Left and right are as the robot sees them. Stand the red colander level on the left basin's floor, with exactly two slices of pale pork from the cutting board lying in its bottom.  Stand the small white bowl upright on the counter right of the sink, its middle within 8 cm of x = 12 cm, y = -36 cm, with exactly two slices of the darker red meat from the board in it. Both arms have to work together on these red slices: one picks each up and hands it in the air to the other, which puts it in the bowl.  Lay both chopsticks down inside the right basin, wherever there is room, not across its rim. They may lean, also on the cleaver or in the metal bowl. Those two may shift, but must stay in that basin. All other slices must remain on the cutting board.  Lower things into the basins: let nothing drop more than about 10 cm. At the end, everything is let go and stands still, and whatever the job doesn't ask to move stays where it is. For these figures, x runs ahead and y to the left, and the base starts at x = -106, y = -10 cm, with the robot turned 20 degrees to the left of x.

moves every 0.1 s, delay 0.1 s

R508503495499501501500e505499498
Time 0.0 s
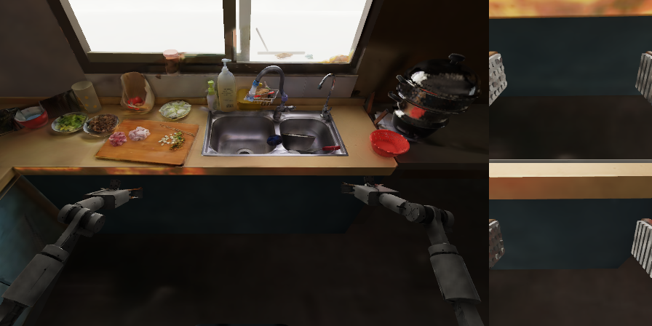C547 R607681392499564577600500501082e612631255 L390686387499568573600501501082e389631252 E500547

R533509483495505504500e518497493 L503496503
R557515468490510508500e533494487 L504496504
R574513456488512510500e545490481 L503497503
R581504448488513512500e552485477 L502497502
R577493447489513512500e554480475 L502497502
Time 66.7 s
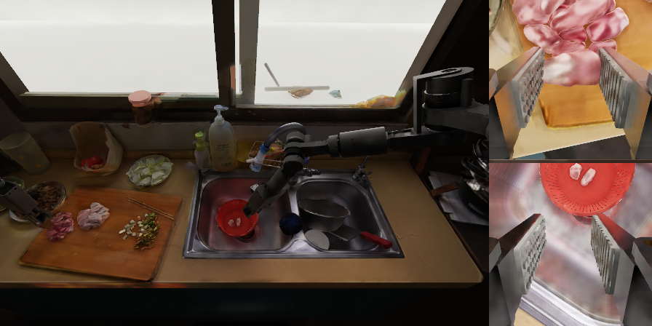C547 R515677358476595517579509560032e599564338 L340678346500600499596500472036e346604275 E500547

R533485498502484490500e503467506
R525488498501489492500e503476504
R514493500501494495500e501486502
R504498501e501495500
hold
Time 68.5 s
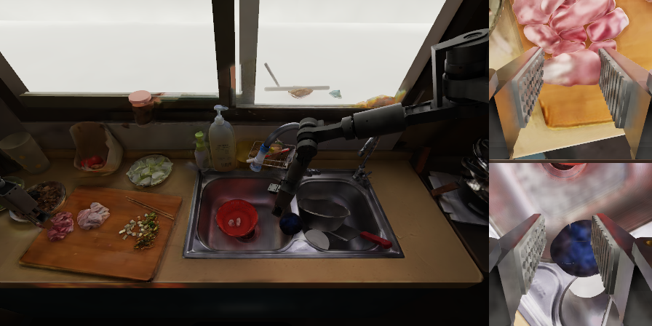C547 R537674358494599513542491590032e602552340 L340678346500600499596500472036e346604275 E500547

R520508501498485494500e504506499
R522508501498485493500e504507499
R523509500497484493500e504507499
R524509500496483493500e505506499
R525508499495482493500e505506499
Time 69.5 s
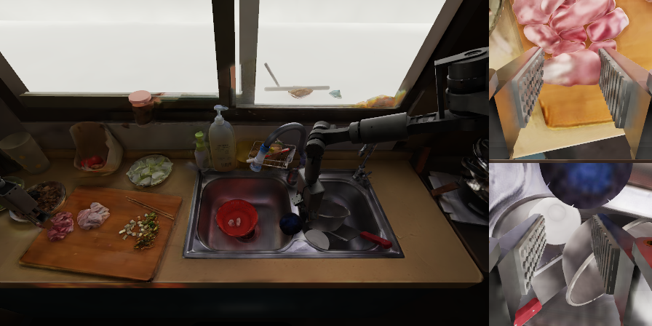C547 R562683358514599501474503596032e607558339 L340678346500600499596500472036e346604275 E500547

R524506494492483496500e506506498
R524506494492483496500e505506498
R522505493492484497500e505506498
R521505493492484498500e506505498
R520504493491485499500e505505498
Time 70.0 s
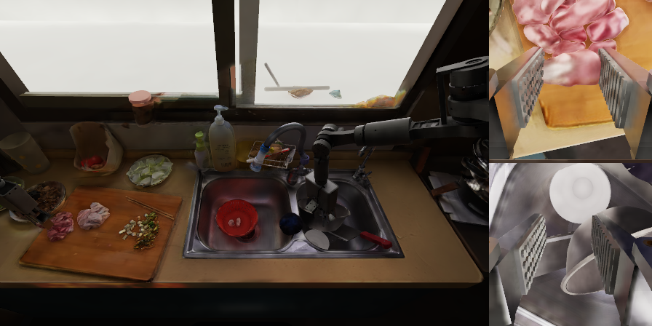C547 R575685354522597492444520581032e610561338 L340678346500600499596500472036e346604275 E500547

R519503493492487499500e504505498
R517503494493488499500e504505498
R516503493493488499500e503505498
R514503494493490499500e502504498
R511502495494492500500e502504499
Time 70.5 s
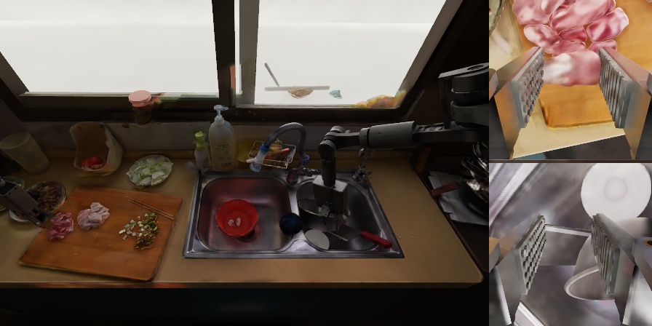C547 R585687351527595483427532560032e612563337 L340678346500600499596500472036e346604275 E500547

R509502495495493500500e503502499
R508501496496494500500e503502499
R505501497497496500500e503501499
R503501498e502501500
Re502500500
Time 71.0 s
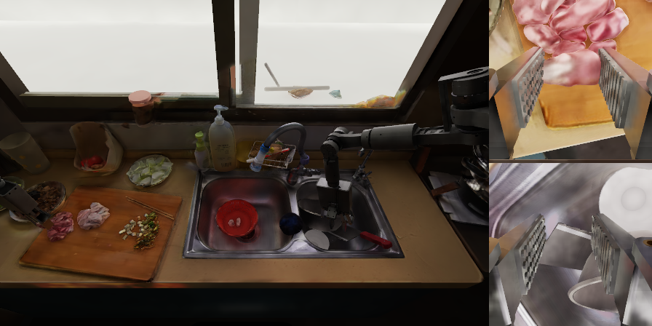C547 R589687349530593479421536549032e613565337 L340678346500600499596500472036e346604275 E500547

hold
hold
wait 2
R500506500500500501482
R500512500500500501482
R500514499500500500488
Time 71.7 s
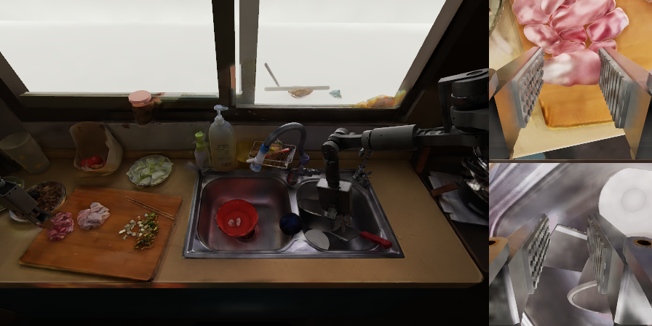C547 R589689349529593479421536549018e613566337 L340678346500600499596500472036e346604275 E500547

R499514499
R499514499
R499514498
R499514498
R500514499
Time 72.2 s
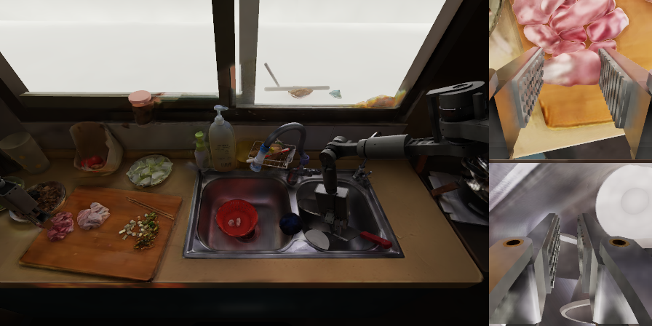C547 R589696349529593479421536549012e610571335 L340678346500600499596500472036e346604275 E500547

R500514499499500501500
R500514499
R500508499
R499508499
R500511500
